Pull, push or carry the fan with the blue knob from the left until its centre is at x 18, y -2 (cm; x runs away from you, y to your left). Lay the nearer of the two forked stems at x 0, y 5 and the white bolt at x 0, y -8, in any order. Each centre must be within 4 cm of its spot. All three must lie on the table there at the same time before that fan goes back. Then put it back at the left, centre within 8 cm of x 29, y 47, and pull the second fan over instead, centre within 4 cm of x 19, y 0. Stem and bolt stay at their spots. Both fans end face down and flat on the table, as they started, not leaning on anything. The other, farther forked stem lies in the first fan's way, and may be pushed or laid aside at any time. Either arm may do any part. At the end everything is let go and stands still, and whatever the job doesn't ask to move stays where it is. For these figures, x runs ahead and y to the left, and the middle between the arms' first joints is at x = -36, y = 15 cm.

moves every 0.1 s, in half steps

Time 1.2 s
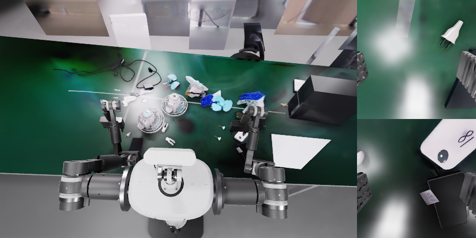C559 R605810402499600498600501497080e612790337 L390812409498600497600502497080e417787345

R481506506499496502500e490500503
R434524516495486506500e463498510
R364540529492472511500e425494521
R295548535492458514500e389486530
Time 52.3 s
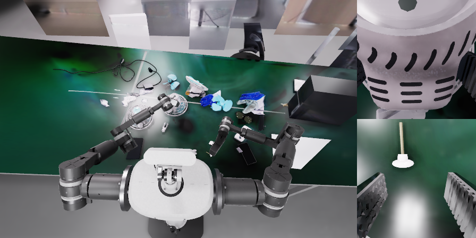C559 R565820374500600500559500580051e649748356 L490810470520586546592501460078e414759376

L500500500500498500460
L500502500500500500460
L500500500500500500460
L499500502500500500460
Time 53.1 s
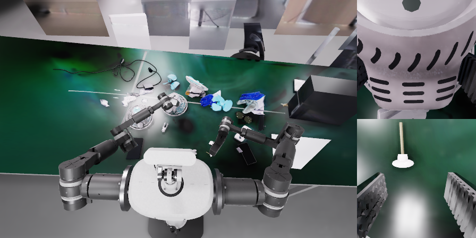C559 R565820374500600500559500580051e649748356 L489808470519587546592501460075e414758377

L500484503
L502494501
hold
hold
L530504473499506502490e510506493
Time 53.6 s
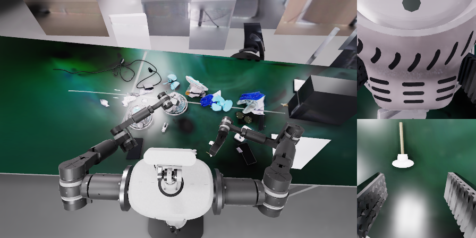C559 R565820374500600500559500580051e649748356 L490806469519587546591501460075e415758376

L599516399499522504490e533530475
L673520312500538503490e557554450
L701514253498546499490e570564432
L676498257498542496490e567556433
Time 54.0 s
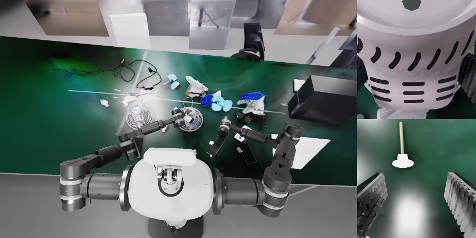C559 R565820374500600500559500580051e649748356 L522809431528587539578503437075e425767368

L616488329498528493490e546536452
L550494425499512494490e518516479
L512498484
hold
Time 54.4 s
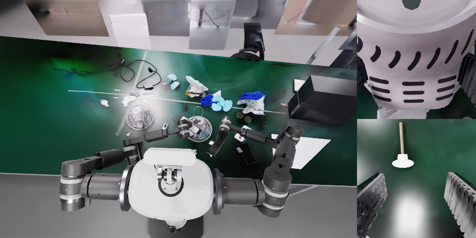C559 R565820374500600500559500580051e649748356 L532808416534587536572501431075e429771363

hold
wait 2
L501504498
L500506500
L500506500e516518475
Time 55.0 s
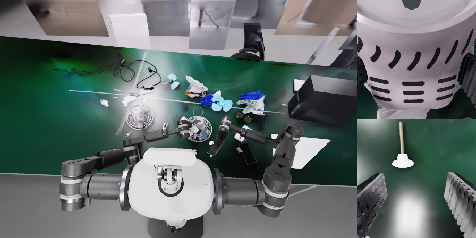C559 R565820374500600500559500580051e649748356 L532808416534587537572501431075e430771362

L500506500e521522468
L505508494
L502508497
L500504500
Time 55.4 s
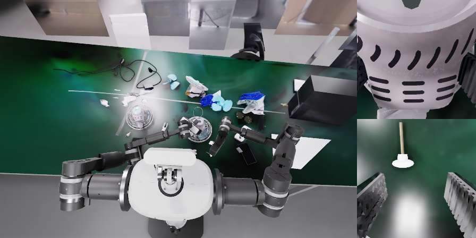C559 R565820374500600500559500580051e649748356 L532810416534587536572501431075e432774358

L500504500e512510484
L500504500e514512481
L502506497
L501506498
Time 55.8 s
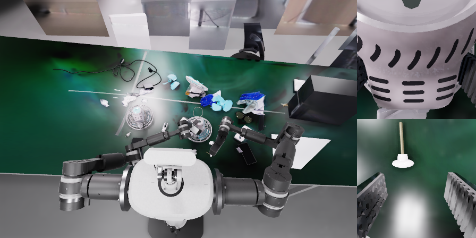C559 R565820374500600500559500580051e649748356 L532810416534587537572501431075e433776356

L501506498
L500504500
L498506499
L498506499e508506489
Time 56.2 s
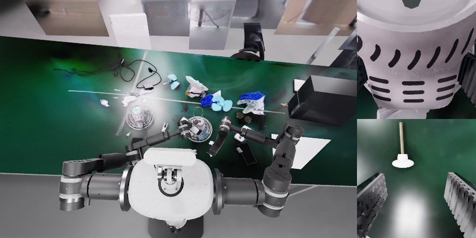C559 R565820374500600500559500580051e649748356 L533810416535586537572501431075e433776355

L500504500e508506489
L501504498
hold
hold
hold
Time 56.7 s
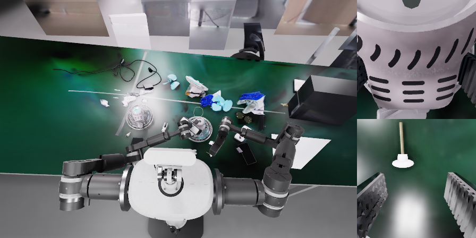C559 R565820374500600500559500580051e649748356 L533810416535586537572501431075e434776354

L498500499499500502514
L500498500500500500505
L496490495
L490480490
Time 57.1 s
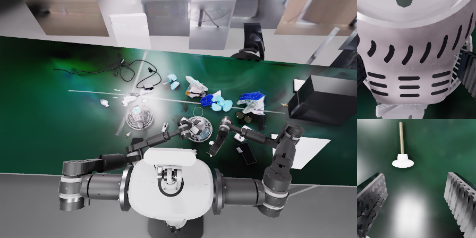C559 R565820374500600500559500580051e649748356 L532809415535586537572500431081e434777354

L490474490
L492474491
L496482495
L497480498
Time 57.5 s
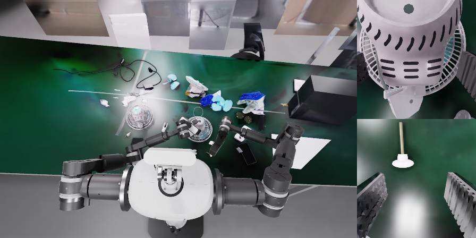C559 R565820374500600500559500580051e649748356 L531805413535586537572500431080e433777354

L495474496
L498480499
L500480500
L500472500
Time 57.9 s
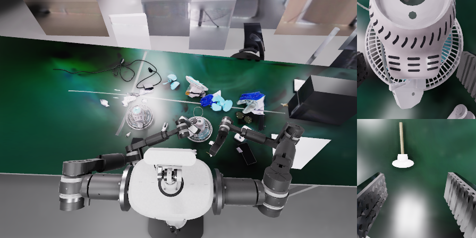C559 R565820374500600500559500580051e649748356 L530801413534587537572501431080e433776355

L502478501
L502478501
L499474502
L502478501
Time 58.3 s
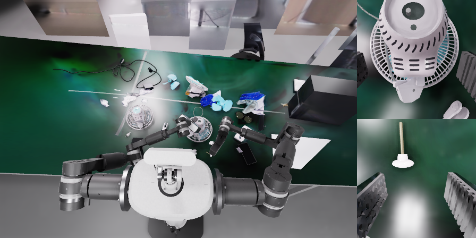C559 R565820374500600500559500580051e649748356 L530797413534587537572501431080e434774356

L502490501
Le496494509
Le496494509
hold
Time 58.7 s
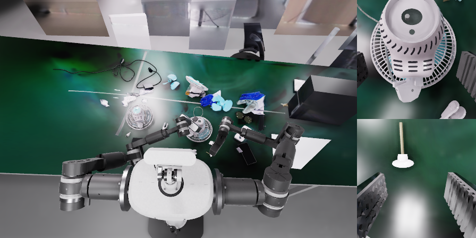C559 R565820374500600500559500580051e649748356 L530796413535586536572500431080e435773357

hold
hold
hold
hold
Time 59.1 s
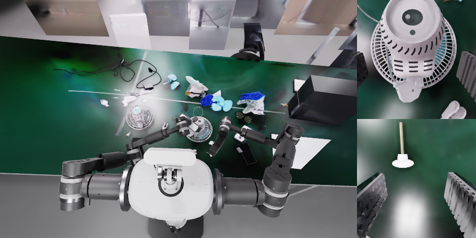C559 R565820374500600500559500580051e649748356 L530796413535586537572500431080e435773357

hold
hold
hold
hold
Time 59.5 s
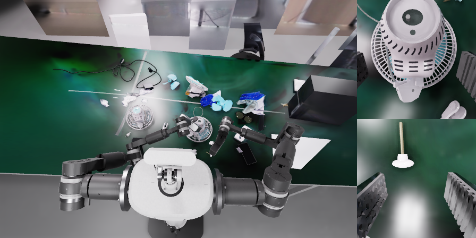C559 R565820374500600500559500580051e649748356 L530796413535586537572500431080e434773357

hold
hold
hold
hold
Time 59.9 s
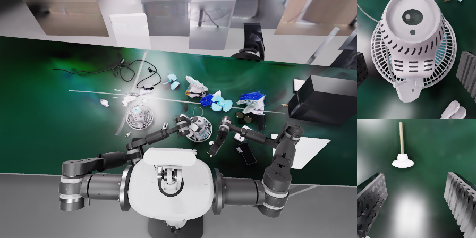C559 R565820374500600500559500580051e649748356 L530796413535586537572500431080e434773357

done
